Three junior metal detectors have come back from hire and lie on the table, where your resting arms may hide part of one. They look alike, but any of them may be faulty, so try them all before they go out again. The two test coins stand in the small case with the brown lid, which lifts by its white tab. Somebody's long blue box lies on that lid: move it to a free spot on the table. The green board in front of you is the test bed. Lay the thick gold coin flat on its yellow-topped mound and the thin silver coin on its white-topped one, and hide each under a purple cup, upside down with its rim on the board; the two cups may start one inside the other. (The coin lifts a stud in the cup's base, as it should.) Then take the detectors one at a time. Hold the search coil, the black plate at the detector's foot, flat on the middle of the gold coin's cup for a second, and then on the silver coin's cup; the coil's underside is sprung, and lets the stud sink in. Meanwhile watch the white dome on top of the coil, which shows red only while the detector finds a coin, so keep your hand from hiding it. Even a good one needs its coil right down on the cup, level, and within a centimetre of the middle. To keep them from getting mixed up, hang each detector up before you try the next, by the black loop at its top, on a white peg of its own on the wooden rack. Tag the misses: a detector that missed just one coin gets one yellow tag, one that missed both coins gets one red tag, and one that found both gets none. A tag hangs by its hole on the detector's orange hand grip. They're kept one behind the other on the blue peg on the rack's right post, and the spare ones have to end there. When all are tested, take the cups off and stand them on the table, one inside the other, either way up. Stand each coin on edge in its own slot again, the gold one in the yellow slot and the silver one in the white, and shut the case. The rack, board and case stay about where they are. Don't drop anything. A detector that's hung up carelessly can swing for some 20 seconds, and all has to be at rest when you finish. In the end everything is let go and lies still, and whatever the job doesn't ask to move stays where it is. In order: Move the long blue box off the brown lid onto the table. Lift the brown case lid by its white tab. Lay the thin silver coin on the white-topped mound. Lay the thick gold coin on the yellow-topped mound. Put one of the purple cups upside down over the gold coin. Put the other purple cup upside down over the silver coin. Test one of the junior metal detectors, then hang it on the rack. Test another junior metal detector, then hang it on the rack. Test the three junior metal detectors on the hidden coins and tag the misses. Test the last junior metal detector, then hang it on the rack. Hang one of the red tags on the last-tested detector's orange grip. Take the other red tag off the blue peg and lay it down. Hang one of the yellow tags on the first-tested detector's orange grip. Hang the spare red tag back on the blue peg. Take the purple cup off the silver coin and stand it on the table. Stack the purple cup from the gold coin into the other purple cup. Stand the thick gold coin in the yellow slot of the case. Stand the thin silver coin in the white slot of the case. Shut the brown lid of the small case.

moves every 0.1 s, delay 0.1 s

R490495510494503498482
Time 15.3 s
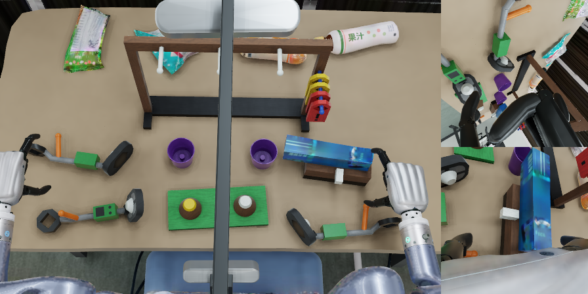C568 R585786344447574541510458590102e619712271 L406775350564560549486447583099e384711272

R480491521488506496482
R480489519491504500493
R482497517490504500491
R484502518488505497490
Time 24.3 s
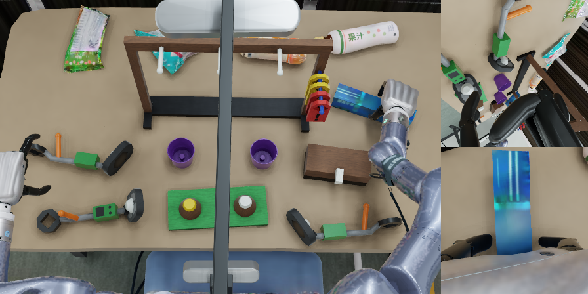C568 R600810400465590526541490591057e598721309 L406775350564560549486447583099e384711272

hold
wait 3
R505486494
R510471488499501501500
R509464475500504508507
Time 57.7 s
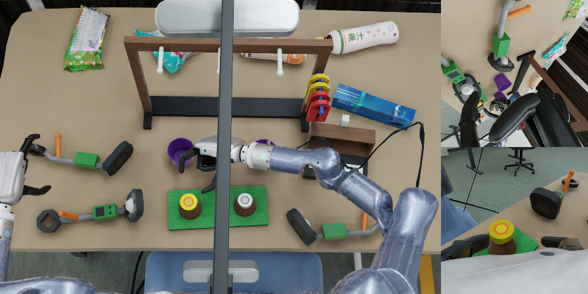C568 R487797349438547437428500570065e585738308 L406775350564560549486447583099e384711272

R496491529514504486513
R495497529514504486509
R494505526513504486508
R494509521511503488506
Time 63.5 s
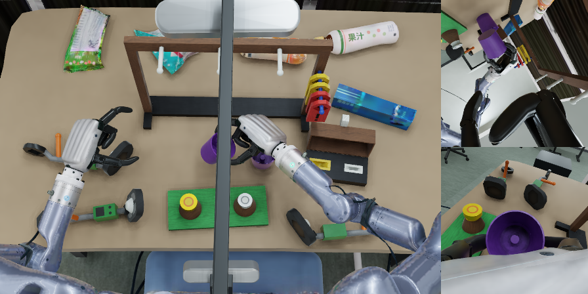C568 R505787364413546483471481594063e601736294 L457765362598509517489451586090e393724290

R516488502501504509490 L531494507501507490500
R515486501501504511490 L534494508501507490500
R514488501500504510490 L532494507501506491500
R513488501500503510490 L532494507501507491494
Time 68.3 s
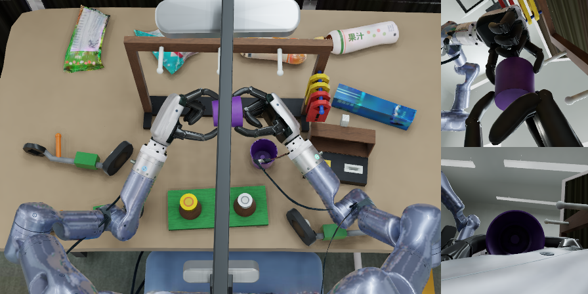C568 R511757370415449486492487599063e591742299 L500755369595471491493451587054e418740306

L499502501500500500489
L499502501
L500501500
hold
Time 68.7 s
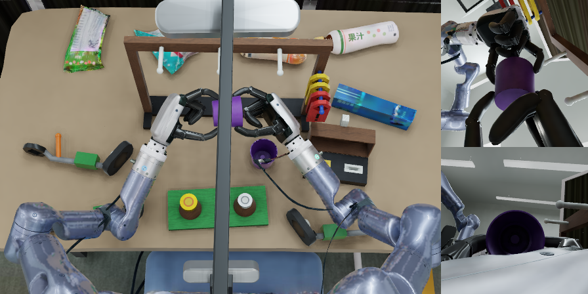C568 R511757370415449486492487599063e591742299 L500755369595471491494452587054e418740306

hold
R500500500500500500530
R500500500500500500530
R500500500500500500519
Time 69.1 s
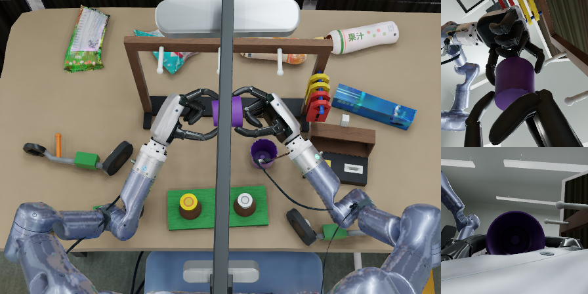C568 R511757370415449486492487599074e591742299 L500755369595471491493452587054e418740306

R499501500500500500505
hold
hold
hold
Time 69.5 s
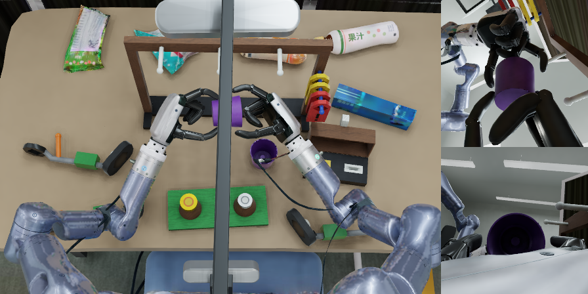C568 R511757370415449486492486599083e591742299 L500755369595472492493452587054e418740306

R512509500
R525516500500500498500
R524517500501501497500
R518512486501503492500 L497504495500502507490
R514512473502504488500 L495509491501503513490
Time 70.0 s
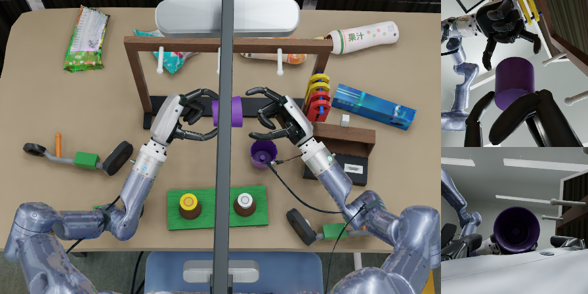C568 R519762370413452487493486599083e592742297 L500756368596473491495451587054e417740307

R513508477500503491500 L494509493501502511490
R513508477500504490500 L495509492501502511490
R514509471501505486500 L494511490501503514490
R513508477500505489500 L494508492501502511490
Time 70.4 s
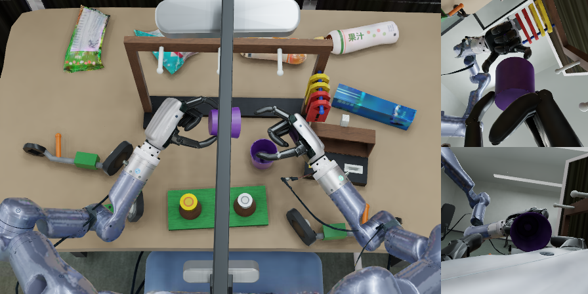C568 R524765359406468491496484599083e603738288 L498759365599490487506450586054e412734307

R516508480500505488500 L494509491501503512490
R521510478502506484500 L494513488501504516490
R529512483502508483500e518484463 L492514487502504518490
R531512488501508483500e514485466 L492513487502503518490
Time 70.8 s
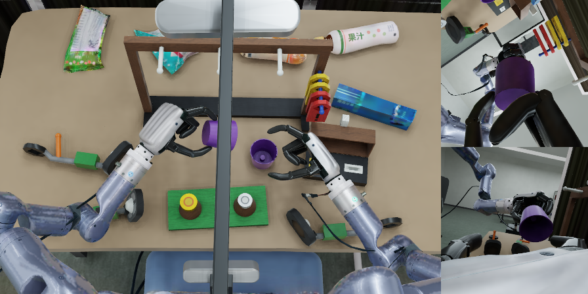C568 R531769351401488498500481598083e611732276 L496764361598511483520450584054e406726308

R534511494502508482500 L492513487502503518490
R535511496502507483500 L493513487501504518490
R535511497502507483500 L493514487501504518490
R534511497503508482500 L492513487501503517490
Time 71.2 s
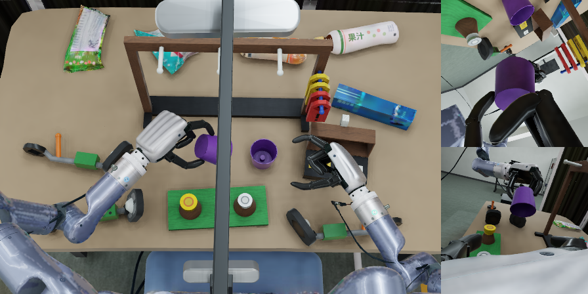C568 R544774348401514509505477597083e616726264 L494769355591536479537454581054e402716308

R534510497503508482500 L492513487501503517490
R534511496502508483500 L493513487501504518490
R535511497502508483500 L493513486501504518490
R534511497502508483500 L492513486501503517490
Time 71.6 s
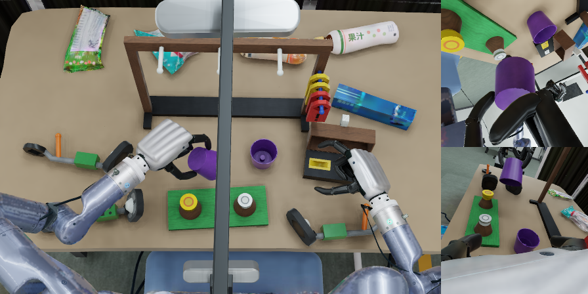C568 R558778347410539520509470595083e617721255 L491774350577559477551463577054e400708309

R534510497503508483500 L492513486500503517490
R534510496503508483500e492502474 L493513486500503517490
R534511496502508483500e491504474 L494513485501504517490
R530510496502507484500 L494513486500503516490
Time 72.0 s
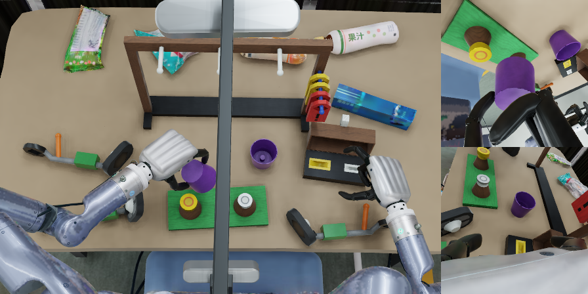C568 R572783345426560531510464593083e615721246 L488780344559577475563476574054e402701311

R519506498501504491500 L496508491500502510490
R515505498501504493500 L497506493500501508490
R517506498502504491500 L496506494501501509490
R516505498501504492500 L497505493500501508490
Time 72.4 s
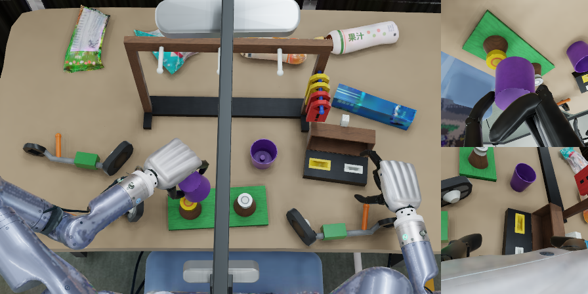C568 R580786344439570537510460591083e612722241 L486784341544586475569486571054e405698314

R514504499501503493500 L498505494500501507490
R509502499501502496500 L498504495500501504490
R505502499 L499504495500501504490
L497505495500501506490
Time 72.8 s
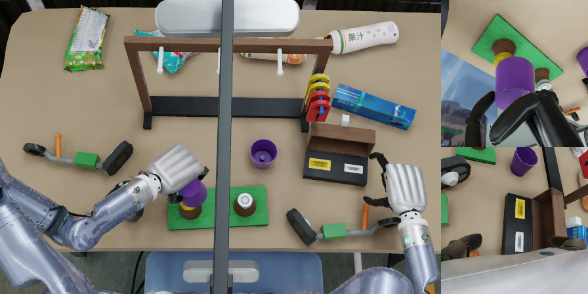C568 R585787344446574540510458590083e611723238 L485785339536590475571491570054e408697317

L499505494500501506490
L498505495500501506490
L498504495500501506490
L498504495500501506490
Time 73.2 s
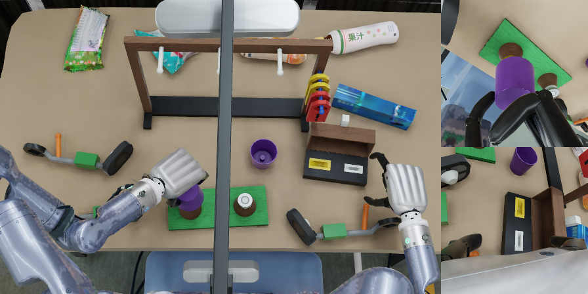C568 R585787344446574540510458590083e611723238 L484787337527593475572497569054e411697319

L499503496
L500501498
hold
hold
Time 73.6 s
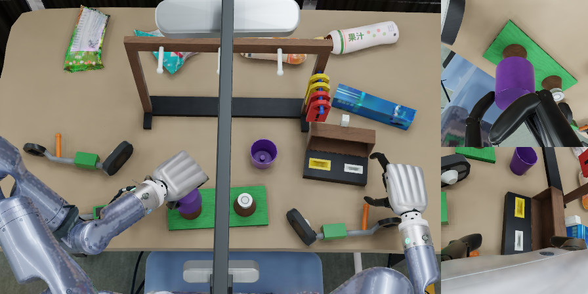C568 R585787344446574540510458590083e611723238 L484788336524594475573500568054e414697321

L501510499499500500490
L502520498498500499490
L501525497
L500523498
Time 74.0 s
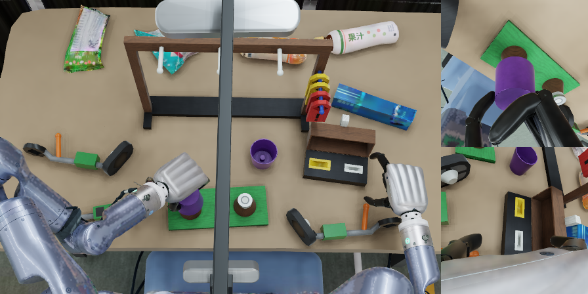C568 R585787344446574540510458590083e611723238 L484793336525593474573500568054e414700321

L500519499
L500514499
L500512499
L500511499
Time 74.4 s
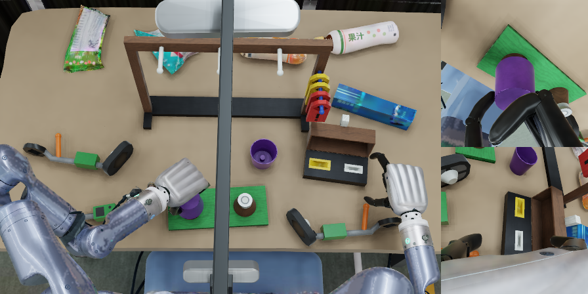C568 R585787344446574540510458590083e611723238 L484799336525593474573500568054e414707321

L500509498
L500508498
L500508499
L500508500
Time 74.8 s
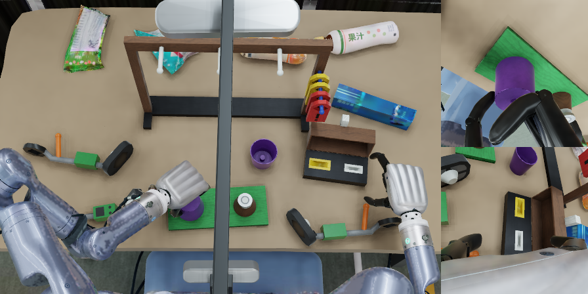C568 R585787344446574540510458590083e611723238 L484803336525593474573500568054e414710320

L500507499
L500504499499500500528
L500502499499500500528
L500502499499500501517
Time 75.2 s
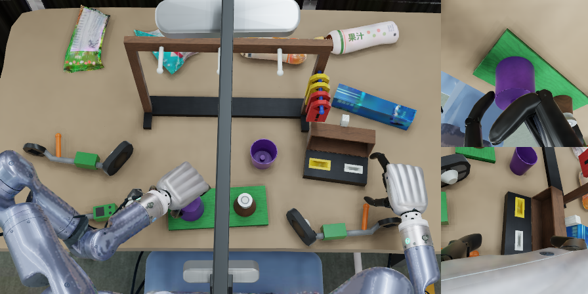C568 R585787344446574540510458590083e611723238 L484805336525593474573500568063e415712320

L500501499500500500505
hold
hold
hold
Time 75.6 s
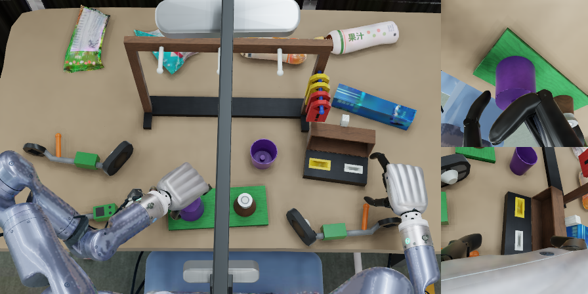C568 R585787344446574540510458590083e611723238 L485805335525593473573500568070e415711320

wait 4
L498485506500501501500
L496469511501501502500
L511463522505505506508
L525468527508509509508
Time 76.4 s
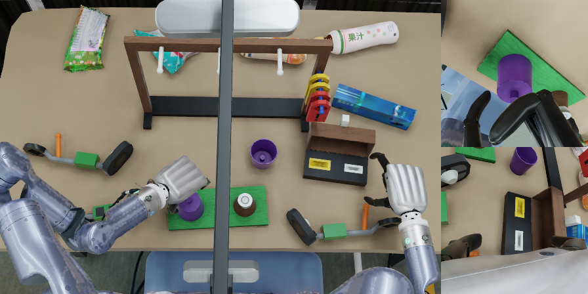C568 R585787344446574540510458590083e611723238 L484798339521594474574502567071e416704322

L534478526508509507510
L532490523506506506508
L531497521506505505505
L521498512504504502500
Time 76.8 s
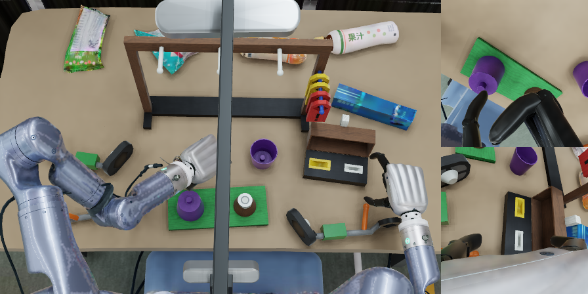C568 R585787344446574540510458590084e611723238 L495791349509598482580504560080e431694328

L521502510503503502500
L526505515504503503500
L534505518505504502500
L522504511503503501500
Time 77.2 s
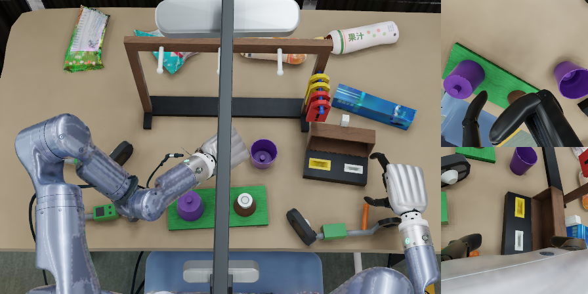C568 R585787344446574540510458590084e611723238 L505792355505599488582503557080e441695330

L521506510503503501505
L526509513504503502505
L531510514504503502500
L522507508503502501500
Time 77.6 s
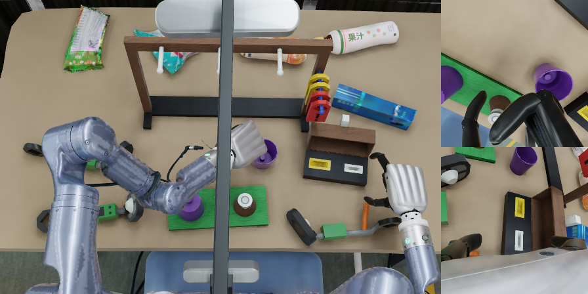C568 R585787344446574540510458590084e611723238 L514795361502600493584502554082e450698330

L517506507502502501500
L517506507502502501500
L517505507
L514505504502501500500
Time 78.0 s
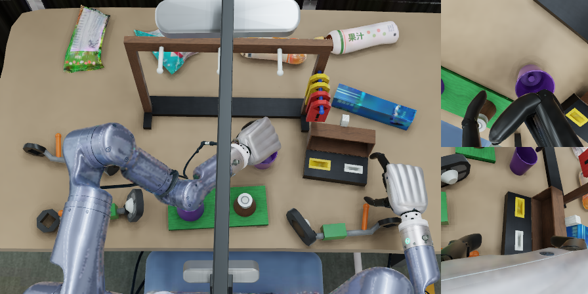C568 R585787344446574540510458590084e611723238 L521798365500600497585501552082e457701329

L510504504
L509503502
L508502503501501500500
L508502502
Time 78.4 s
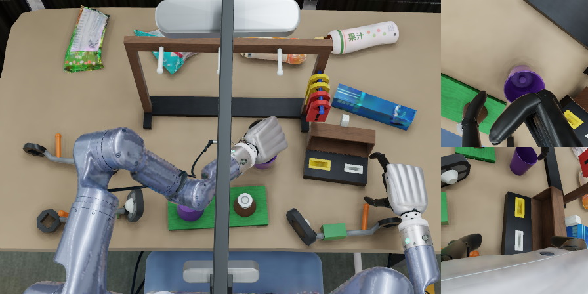C568 R585787344446574540510458590084e611723238 L525799367500600499585500552082e460704329

L508502502501502500500
L508502502
L506502500
L504500499
